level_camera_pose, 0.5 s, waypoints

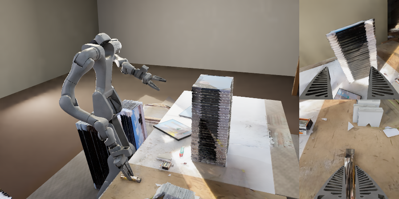R -123 1070 1448, 45 88 -13, -27 0 -96, 27. L 97 610 2008, 88 35 -33, -44 29 -85, 119. Camera 1095, 0 34 94, 100 0 0
R469768612545588487473500404027 L524653752588535467456529415119

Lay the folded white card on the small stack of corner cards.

R469764612545588487473500404046
